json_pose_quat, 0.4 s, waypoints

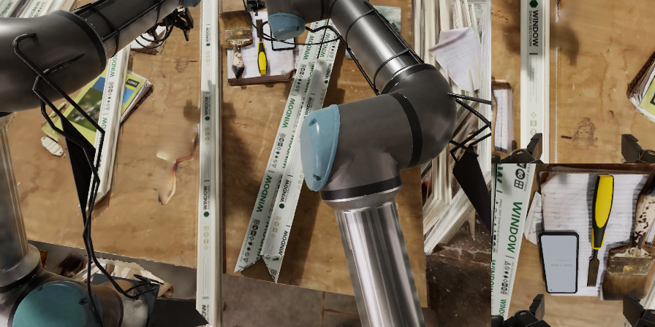R 887 112 179, 49 10 -86, -20 98 0, 87. L 762 399 164, 0 0 -100, -20 98 0, 88. Camera 73 -2 866, 40 15 -91, 16 -98 -9
{"right": {"position": [0.887, 0.112, 0.179], "rotation": [0.260, -0.098, 0.960, 0.025], "gripper": 0.087}, "left": {"position": [0.762, 0.399, 0.164], "rotation": [0.002, 0.101, -0.995, -0.001], "gripper": 0.088}}

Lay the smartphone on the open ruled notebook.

{"done": true}
